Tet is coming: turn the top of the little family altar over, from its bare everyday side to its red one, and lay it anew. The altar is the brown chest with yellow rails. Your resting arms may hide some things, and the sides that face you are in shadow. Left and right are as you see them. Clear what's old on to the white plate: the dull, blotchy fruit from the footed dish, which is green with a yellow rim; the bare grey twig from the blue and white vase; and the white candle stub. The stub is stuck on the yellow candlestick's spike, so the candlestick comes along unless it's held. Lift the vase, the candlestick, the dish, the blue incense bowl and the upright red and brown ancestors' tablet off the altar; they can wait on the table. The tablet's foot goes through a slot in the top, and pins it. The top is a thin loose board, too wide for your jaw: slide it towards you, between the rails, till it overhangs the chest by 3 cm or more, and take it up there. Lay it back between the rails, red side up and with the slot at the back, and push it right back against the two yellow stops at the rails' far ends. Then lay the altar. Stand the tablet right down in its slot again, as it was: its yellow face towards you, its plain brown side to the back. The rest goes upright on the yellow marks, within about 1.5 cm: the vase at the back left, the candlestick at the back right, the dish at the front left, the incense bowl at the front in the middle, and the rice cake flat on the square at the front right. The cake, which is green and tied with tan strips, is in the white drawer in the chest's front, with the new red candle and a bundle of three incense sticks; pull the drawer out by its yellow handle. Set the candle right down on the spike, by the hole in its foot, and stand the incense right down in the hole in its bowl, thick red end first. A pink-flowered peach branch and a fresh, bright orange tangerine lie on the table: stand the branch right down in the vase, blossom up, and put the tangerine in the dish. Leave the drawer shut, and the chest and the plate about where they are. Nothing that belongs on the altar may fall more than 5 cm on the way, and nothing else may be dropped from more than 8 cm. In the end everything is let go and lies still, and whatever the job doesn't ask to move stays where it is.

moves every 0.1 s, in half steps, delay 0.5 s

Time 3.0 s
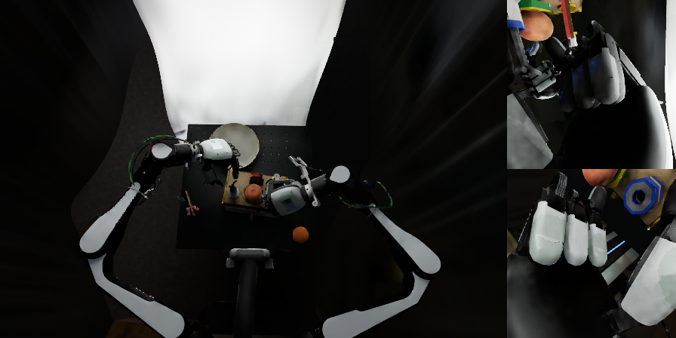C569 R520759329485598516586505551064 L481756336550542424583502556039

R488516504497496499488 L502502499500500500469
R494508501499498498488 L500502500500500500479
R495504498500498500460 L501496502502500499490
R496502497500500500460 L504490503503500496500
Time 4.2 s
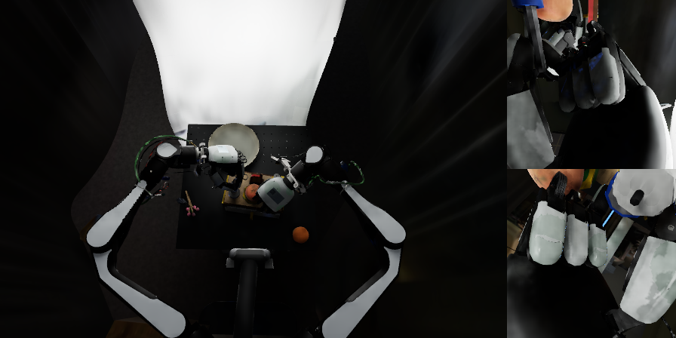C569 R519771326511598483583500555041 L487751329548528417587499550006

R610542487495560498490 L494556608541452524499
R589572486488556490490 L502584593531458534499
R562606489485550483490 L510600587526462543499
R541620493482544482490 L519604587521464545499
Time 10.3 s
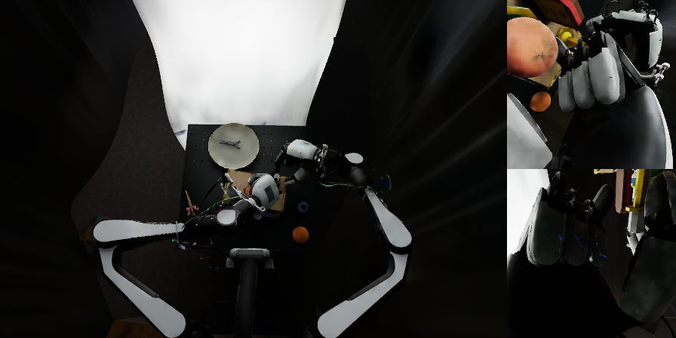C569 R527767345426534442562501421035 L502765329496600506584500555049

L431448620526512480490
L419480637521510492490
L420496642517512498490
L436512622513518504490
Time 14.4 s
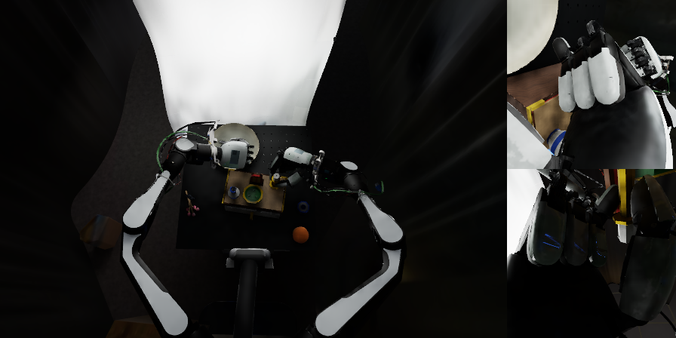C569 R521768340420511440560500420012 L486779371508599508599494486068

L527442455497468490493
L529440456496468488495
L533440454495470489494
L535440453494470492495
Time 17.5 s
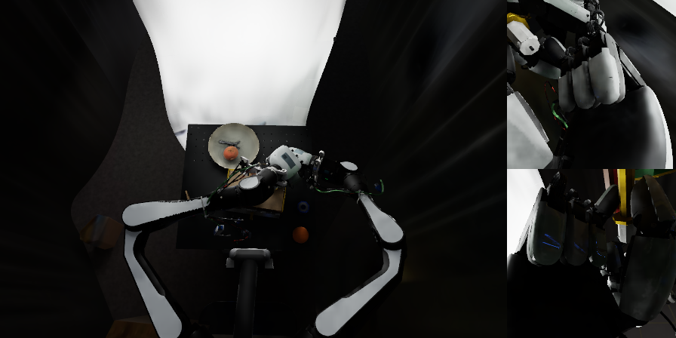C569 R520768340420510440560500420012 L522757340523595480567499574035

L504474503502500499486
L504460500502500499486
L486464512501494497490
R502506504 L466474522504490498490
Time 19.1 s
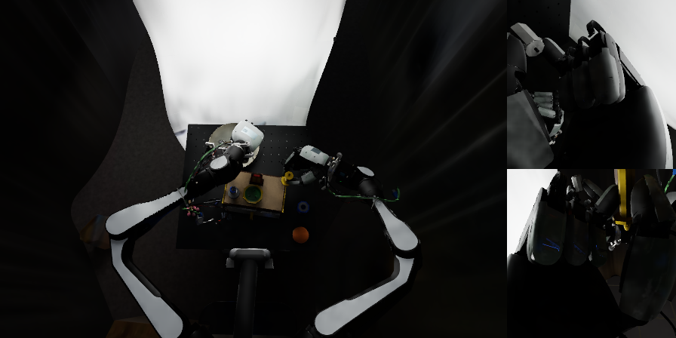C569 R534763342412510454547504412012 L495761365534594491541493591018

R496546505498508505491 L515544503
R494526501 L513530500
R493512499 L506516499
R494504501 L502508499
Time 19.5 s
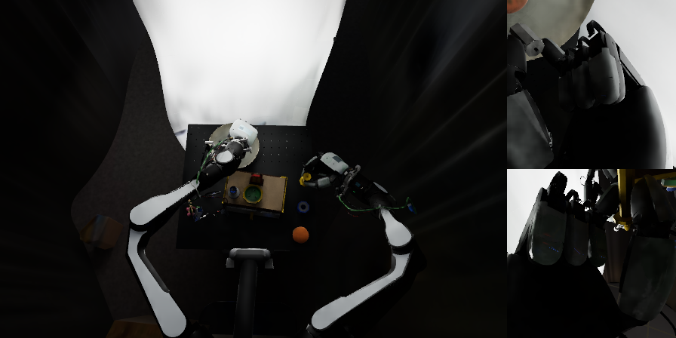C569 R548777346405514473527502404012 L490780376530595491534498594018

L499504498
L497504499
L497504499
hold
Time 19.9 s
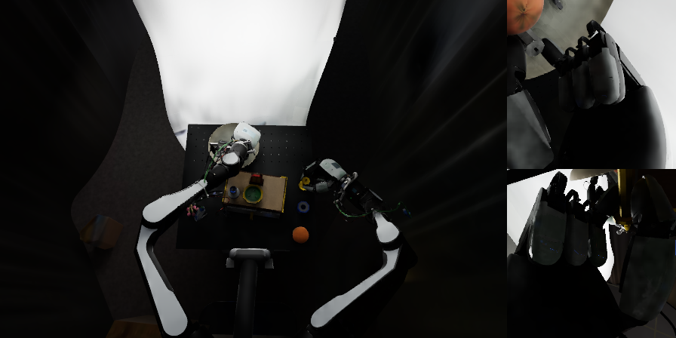C569 R549789346403512479521500402012 L493790379528595490534500594018

hold
hold
hold
R500500500501500502525 L500500500502500499523
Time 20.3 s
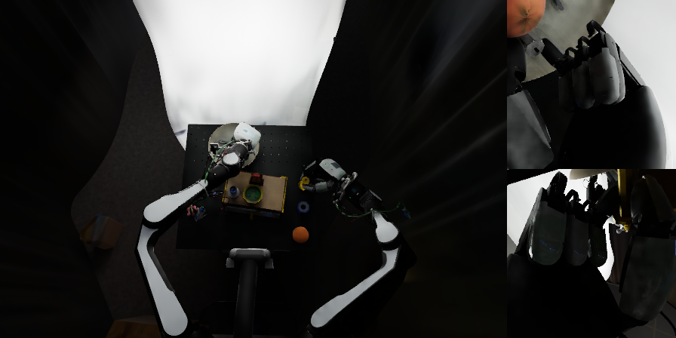C569 R549789346403512479521500402012 L493790379528595490534500594018

R500500500501500502525 L500500500502500499523
R505502502501502497517 L502496499500500500519
R513502504501502497512 L503490501501500497511
R546500515501502497508 L508460503503502496508
R575502525502502495507 L512432501504504495506
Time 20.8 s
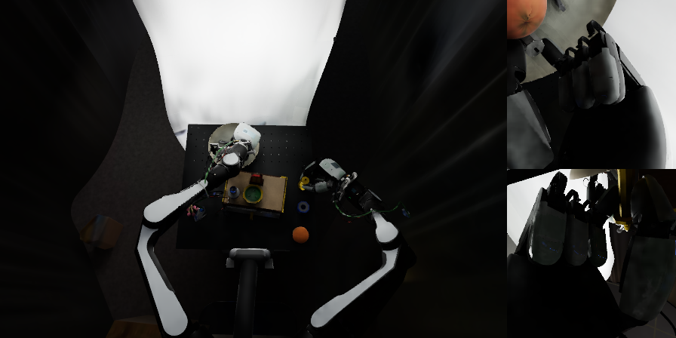C569 R549789346403511479521501402012 L493790379528595490534499594018

R566446507507498492506 L517392489513506500508
R537388479511492495505 L519368472519510506508
R527342460518488491505 L517366458522510509511
R543328465529490478505 L513372455526508511509
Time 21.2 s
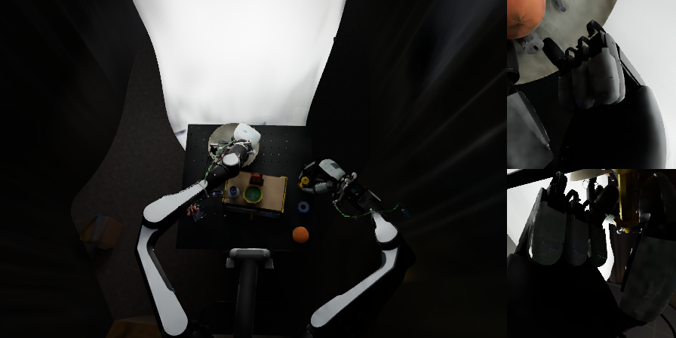C569 R549790347403511479521500402025 L493790378528595490535500594029

R553326464536496473505 L509400437526510516516
R554326461541498475500 L513422419523514520514
R516376434536492477500 L523456390519520524524
R479424414530488480500 L529480371515522526520
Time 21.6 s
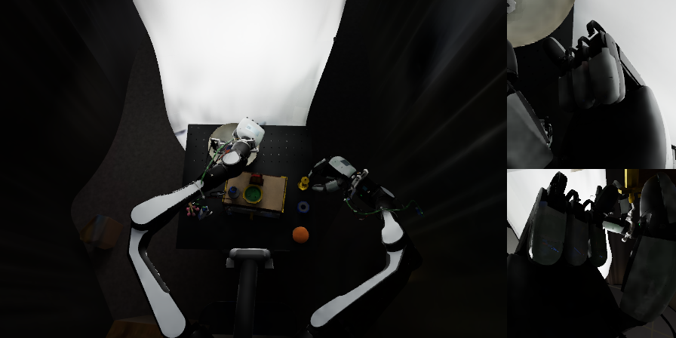C569 R557781345404516475525502403027 L495772375523597496540494592033

R471472425516488483500 L531496358514526527529
R481494449510488484500 L533504353512528528524
R502500481506496490500 L526534375506522530528
R504494495 L523564394503516532522
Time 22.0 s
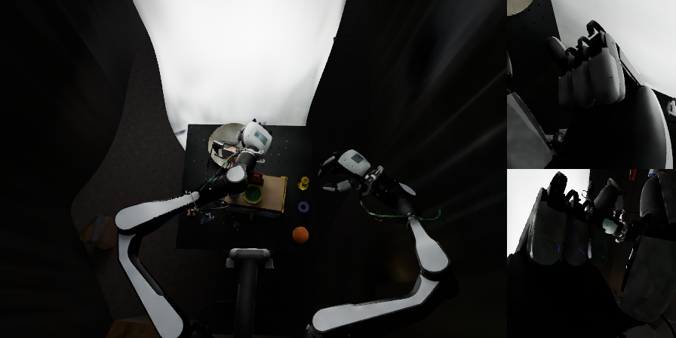C569 R561755337411536473534516408027 L497754363509599512548485586044

R504494500 L513558433500508527519
L507536461501504520513
L503520480497500508510
L506504495500500500507
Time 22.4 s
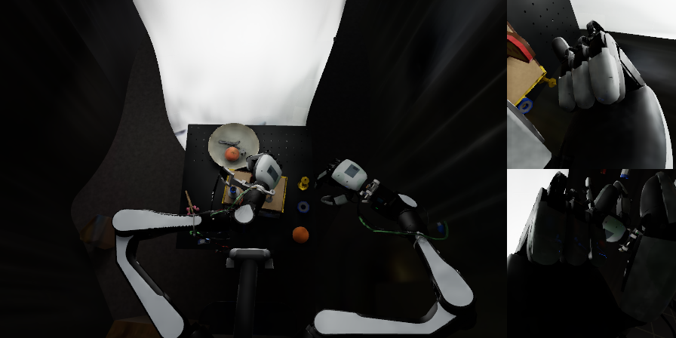C569 R556751325419550470545521413027 L501753339491597521563489577067

L507498501501500497505
L505496502504500498505
L503496501
L504496500
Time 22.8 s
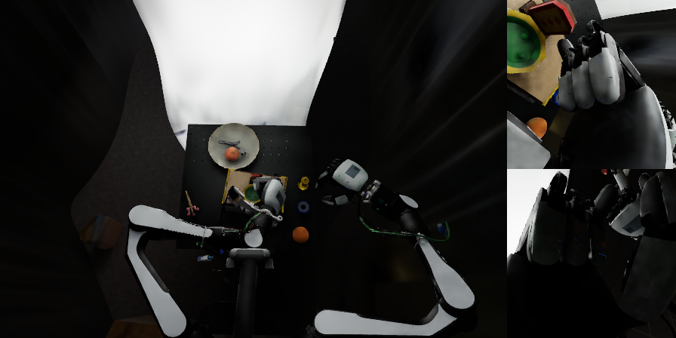C569 R557750325419550471545522413027 L502762328475594523568500574083

hold
hold
hold
hold
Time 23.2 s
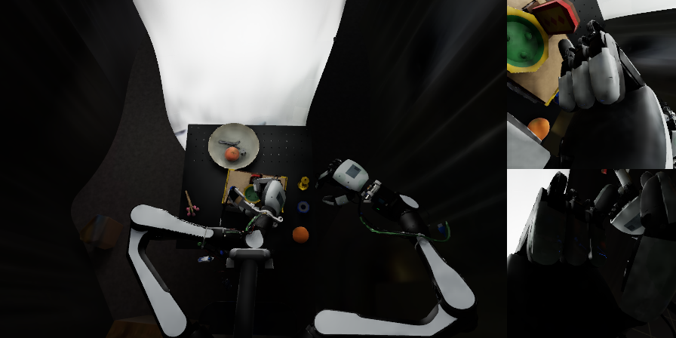C569 R557750325419550471545522413027 L502762328474594523568500574086

hold
hold
L480490517492502493500
L458482532482504487500
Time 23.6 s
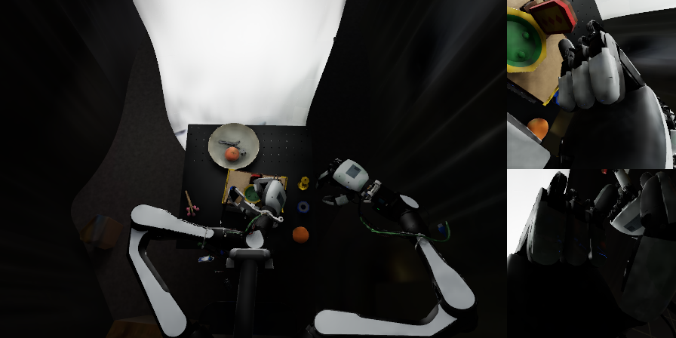C569 R557750325419550471545522413027 L502762328475594524568499574086

L456496538468510472500
L465516533458514461500
L484530513458516461500
L496530500466512464500
R477492498501504502500 L499522503481508476500
R453484497502506504500 L498520505492506488500
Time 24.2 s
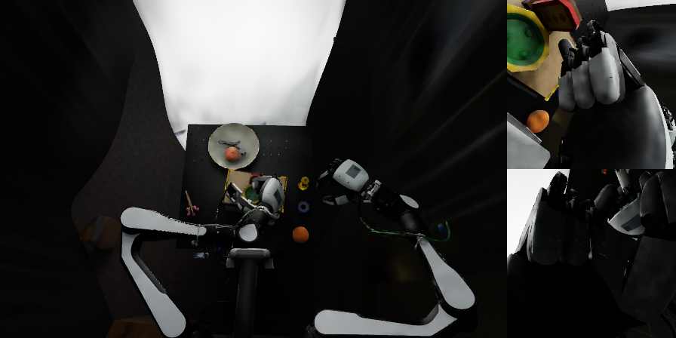C569 R557750324419550471545522413027 L501763329482597514572503569086

R432482503502512504505 L495512507498502496487
R423486512502518499505 L496506505499500498487
R421494522499522494506 L496502502500500500460
R422496524497522490506 L496502502500500500460
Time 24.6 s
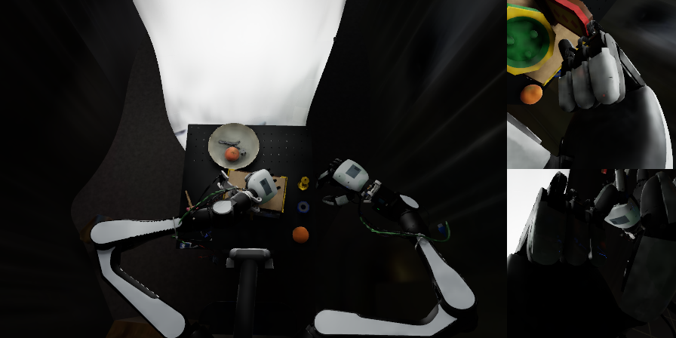C569 R556750325419550471544522413027 L501767329507599489580501560086

R421498525496520484506 L499496503502500499460
R415498523495516482506 L500490504504500498460
R410498526495514478506 L493462504504498495460
R407500525495510473506 L481438503507496492460
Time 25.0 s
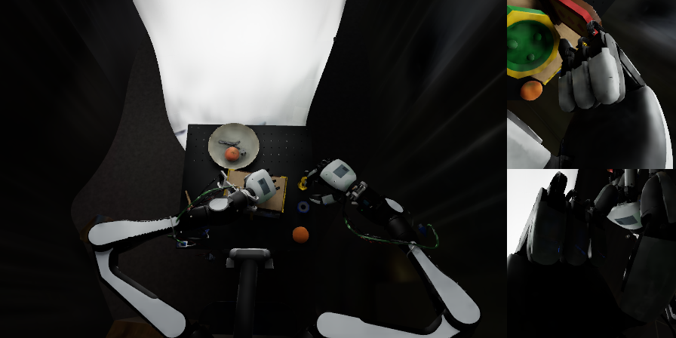C569 R546749326417552479535520409027 L502769329511598486581499558075

R407502520494508470506 L472402512517496480490
R407504520494508467506 L462384522521496471490
R415504518496508466506 L418422542518486478490
R417502518497506463505 L379464562514478484490
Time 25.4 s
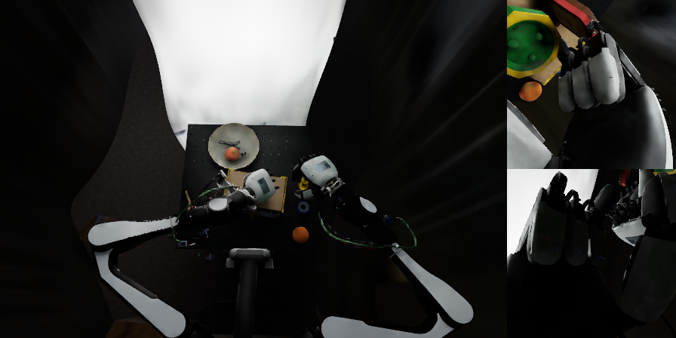C569 R535751331422562491522513403029 L501769330511598486581499558065

R425502516497506463506 L350494572508472494490
R425502516498508465505 L339502577507470496490
R426502513499510467506 L346504576506472499490
R428502512499512467505 L354508570505478502490
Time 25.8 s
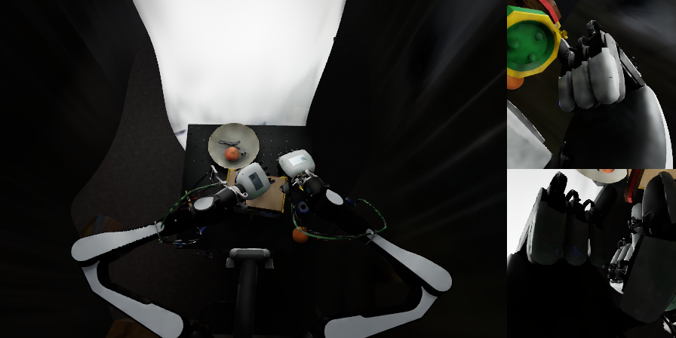C569 R525753336435575495514505401030 L499754331521597494581486558065

R439502508500516469506 L379532557499488507490
R452500507499518471505 L398554547495496512490
R465500502499516476505 L435590531488506517490
R475500499500512482505 L465614520482516518490
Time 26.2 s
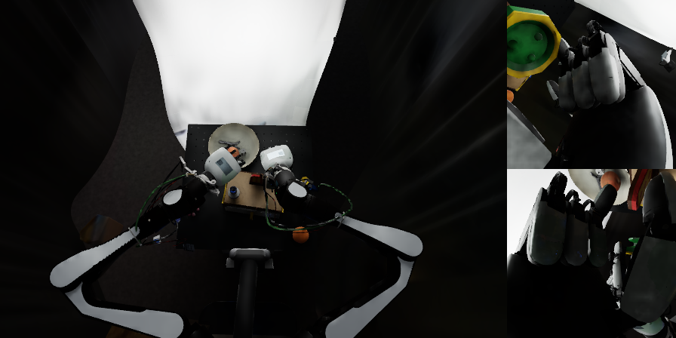C569 R515755340457590498503499400031 L475749344530595505570474567065

R482500496500506491505 L491638509476522519490
R487500496498500496505 L507650505475526517490
R493500499500498500505 L516624496481522512490
R498500501500500500505 L521594489485518505490
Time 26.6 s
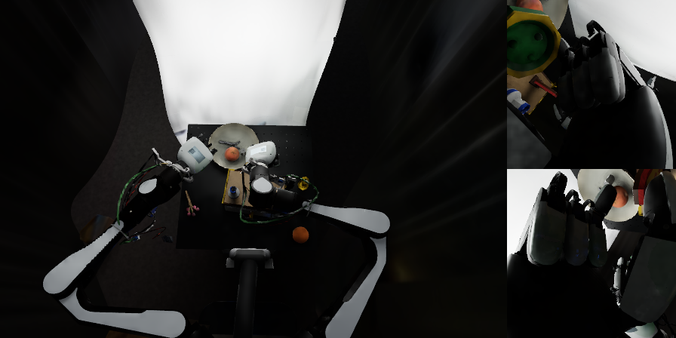C569 R509755343475597502489499401032 L453756354524597506567479571065

R500498500500500500505 L523554493493512499490
R500498500500500500505 L517528503
R500498500500500500505 L508512503
L504504503
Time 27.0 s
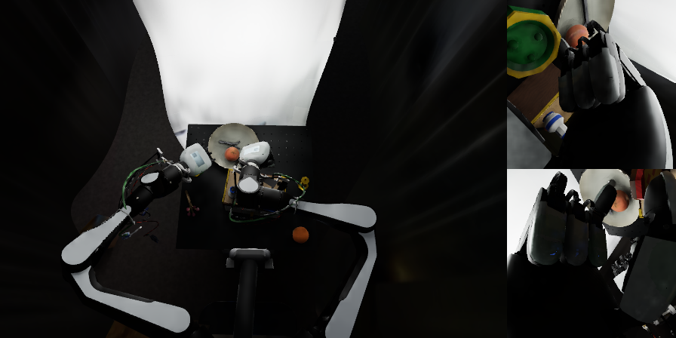C569 R507755343481598502485500401032 L449780356512599491577497564065

hold
hold
hold
hold
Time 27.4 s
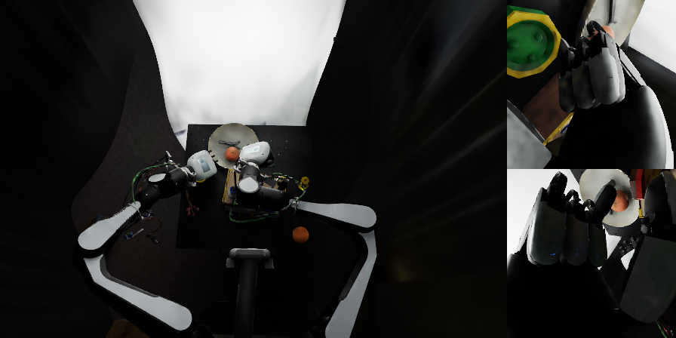C569 R507755343481598502485499401033 L452790355510598486581500559065

R508512498502500513500 L500500500500500500524
R514524497505502527500 L502500499500500500524
R506534499505502531500 L503496501501500497521
R496540505504502529500 L504490503503500496512
R494532505503500519500 L503464505503500496508
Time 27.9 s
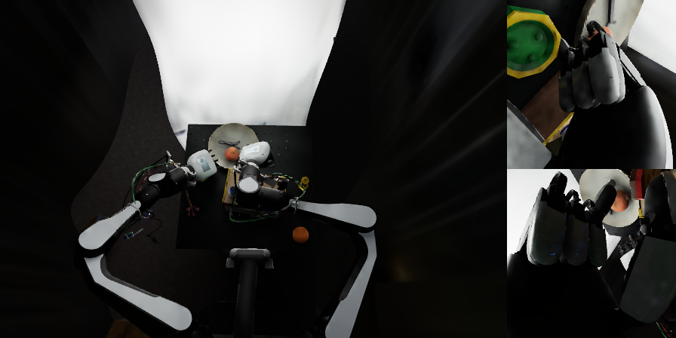C569 R507755343481598502485499401033 L452790355510598486581500559065

R501526502501498506500 L503442510503500496506
R503514501500498500483 L532430484502492495496
R503506501500500500483 L559434452499482494500
R500502500500500500470 L574438438495468491491
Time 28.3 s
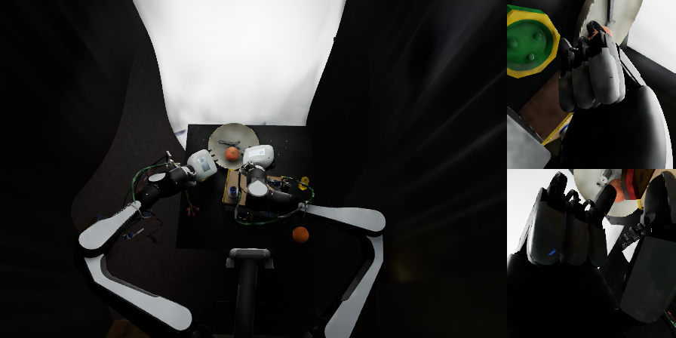C569 R505759343463593506484500401033 L453790356511598486581499559077

R502502499500500500477 L574438442495458491492
R500498500503500501489 L565438447498452492487
R499492503503500501492 L562436450499450494490
R496474502503500501492 L566438449498454492486
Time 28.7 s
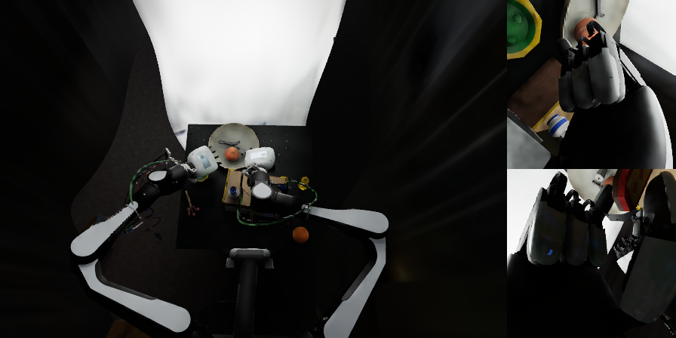C569 R504763343458591506485499401028 L455781354513598486578498563079

R494460501501500502492 L570440449496456493490
R512456510502504504492 L568444448498458496487
R531462516502508504492 L562448450498460501491
R567472544505518506492 L536466461497468504491
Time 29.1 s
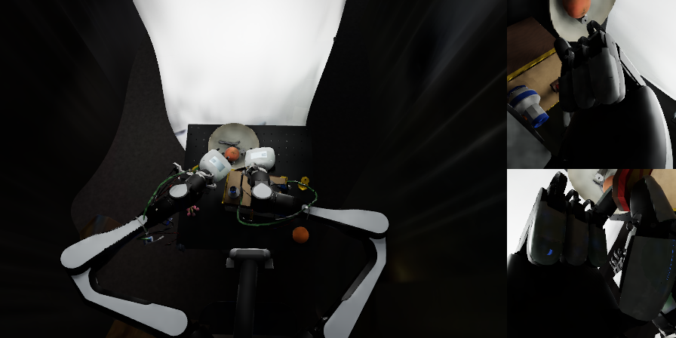C569 R504763343458590507484500401011 L468771344523597488556497583069

R593476569507524510492 L513480473498474505494
R597524576505524504492 L502492486499484503500
R590568571499522498492 L501496493
R575606554492516493492 L504498498
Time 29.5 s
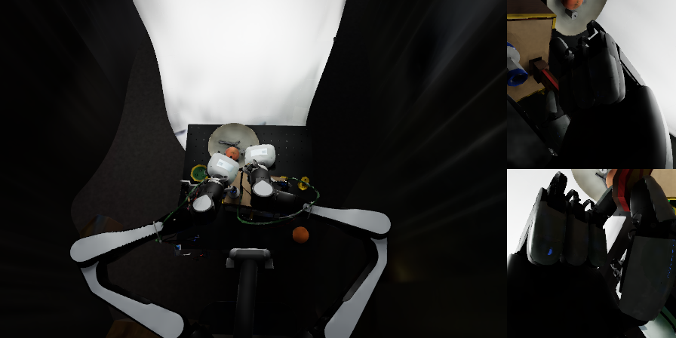C569 R505757344457590507484500401011 L477760335529596495524498597054

R560618548490512489492
R538594535493506490492
R516568519495502494492
R495542507
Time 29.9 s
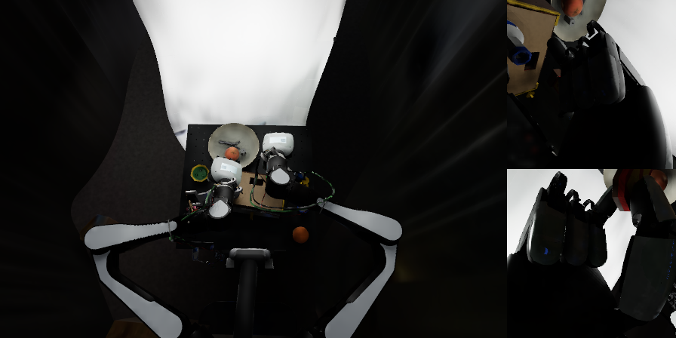C569 R516755354454588515474503404011 L479757331527596498508500600047

R488526504501498502492
R489514501
R496506500
hold
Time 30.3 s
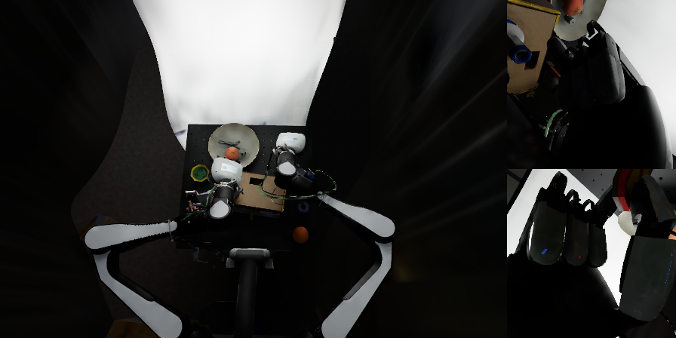C569 R529774363460591515464500407011 L479757331527596498508500600047

hold
hold
R498498501500500500523 L502512499498500487500
R500500500500500500523 L504524498496498475500
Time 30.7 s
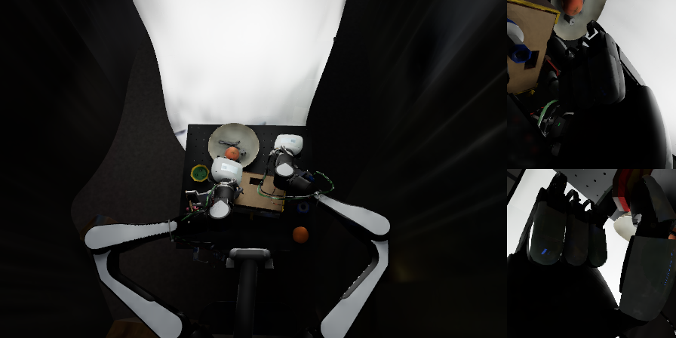C569 R528780364460590514465499406011 L479757331528596498508500600047

R498494501501500502515 L517534498494500471500
R496490502503500501511 L528540497494502471500
R492458506504498503508 L522532500497504481500
R488428511504498503506 L505526502499504494500
R501424475505500520505 L494514505500500500486
R517436435506502533505 L493508504501498502486
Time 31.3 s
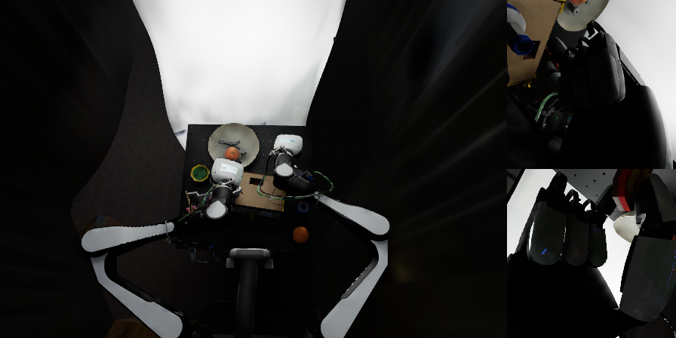C569 R528780364460590514465499406019 L482759331540592497508500600047

R529446407505506549505 L495504503501500502460
R534444404506512560505 L496504500501500502467
R532446399501514564506 L499496503500500500481
R528452392498516566505 L501490506502500499484
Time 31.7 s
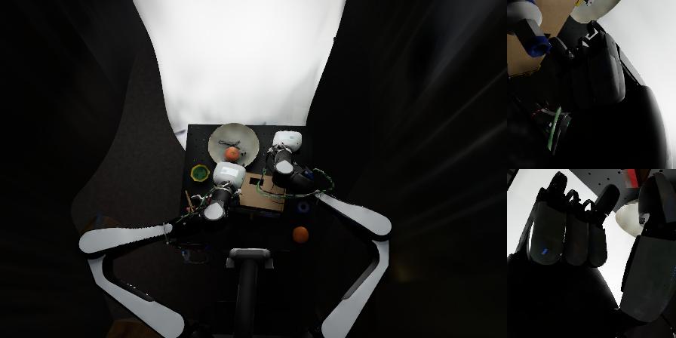C569 R526772365457589516466500406023 L487764330551586495511500599045

R522466384490520564506 L475484504501490497484
R515478376485520559506 L450480503500480500484
R506494367474520554506 L404496515499456498490
R496506356467518550506 L378512524502440495490
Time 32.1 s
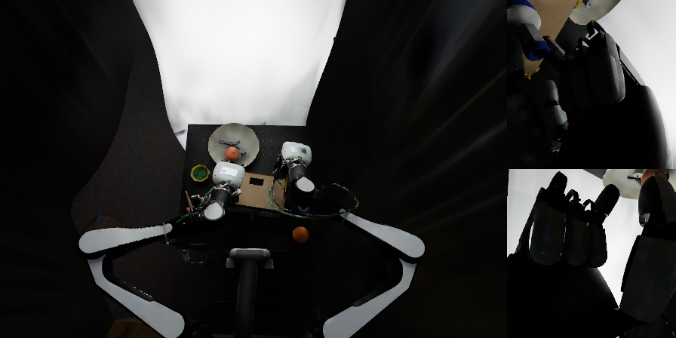C569 R523761349428567520466490407024 L487764330551586495510499599020

R489508355460522549506 L395570519497442504490
R487510350453520544506 L425620511491450513490
R488520374447524541506 L461618502491468513490
R488532401440526537506 L487588500496480509490
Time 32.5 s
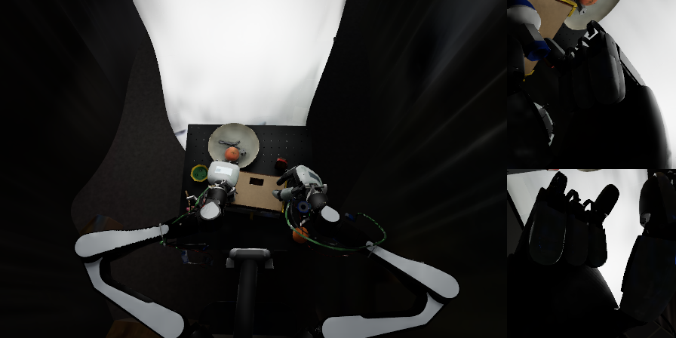C569 R521754327408529526465466413025 L481762331552585499501500600020

R491564446438526533506 L499550503500490504490
R490584480436526533506 L505530504503496501490
R488608511438524529506 L506514504
R482614531440530533505 L503506501
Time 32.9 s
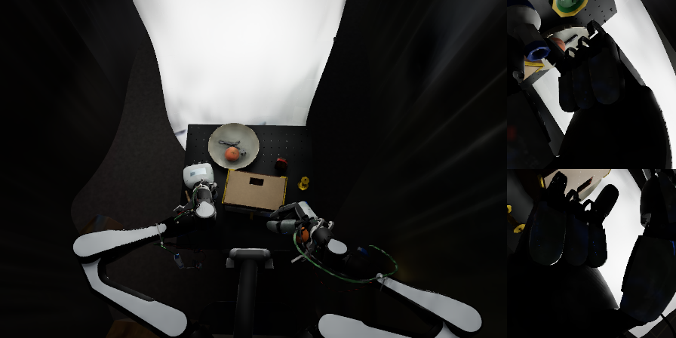C569 R516754301406502535474431432026 L464775334549585518464501593020

R479586524454524528505
R475554508467516523505
R479520497483508515505
R487508493494498505505
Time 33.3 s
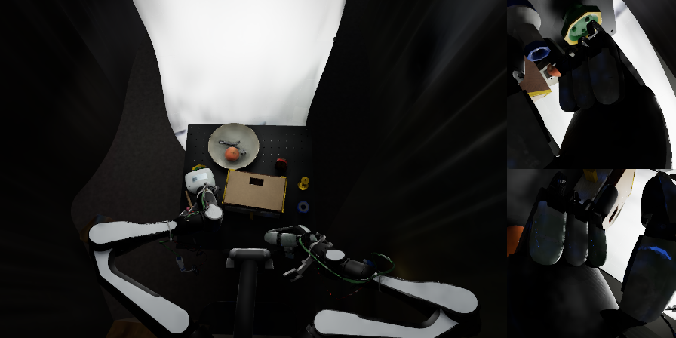C569 R515763294417496556484406470028 L464784335547586521458501591020

R495504496498498501505
R501502502500502500505
R500500500500500500505
R499500498499498498505
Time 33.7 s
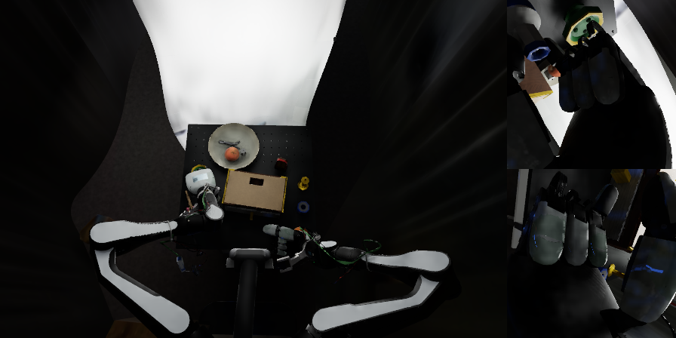C569 R513776300430500571499400499028 L464785335547586521458501591020

hold
hold
hold
hold
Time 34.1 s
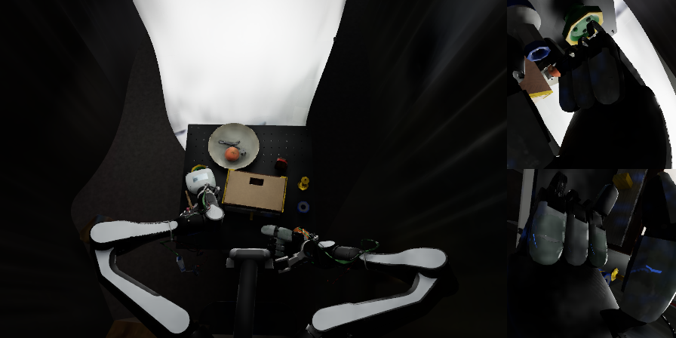C569 R512777299429500571501400500029 L464785335547586521458500591020

hold
L498500501498500501525
L498500501500500500525
L502494504502500499521
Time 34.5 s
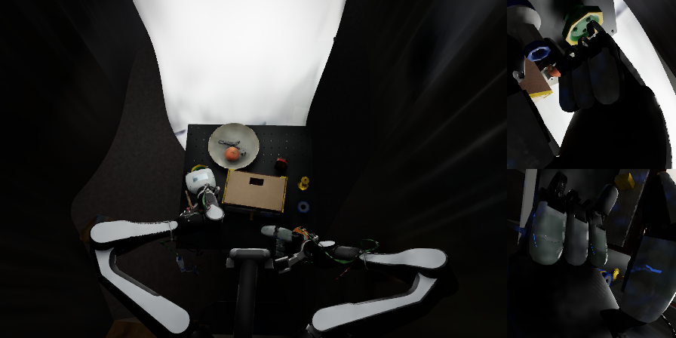C569 R512777299429501571500400501029 L464785335547586521458500591020

L505490502502500499513
L508460507503500496509
L510430511505500493507
L526406534506504486506
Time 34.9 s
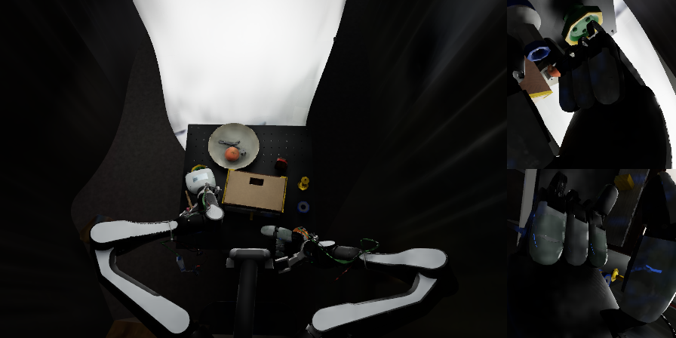C569 R512777299429500570500400501029 L464785335546586521458500591024

L536400549502504481506
L579430554493516477506
L613462550486526476506
L638490538480534479506
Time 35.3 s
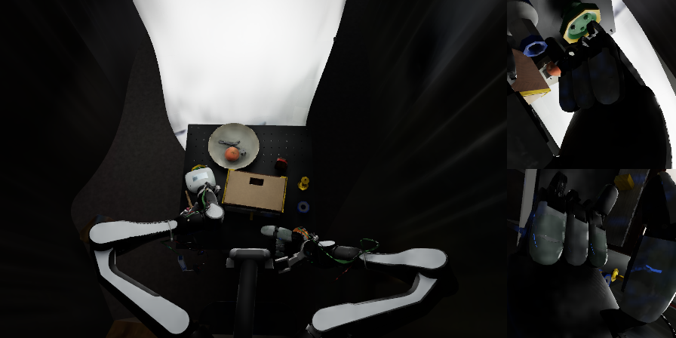C569 R512777299429500570500400501029 L464781336547586521458500591035

L647498529482538482505
L615496515488532486505
L582496503490524489505
L539498498495512494505
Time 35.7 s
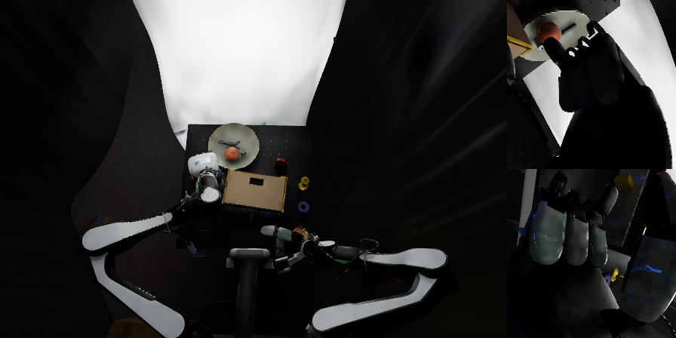C569 R512777299429500570500400501029 L473767343556581515464508593036

L515496503501504497505
L504496503502500499505
L501496502500500500505
L501498502500500500505
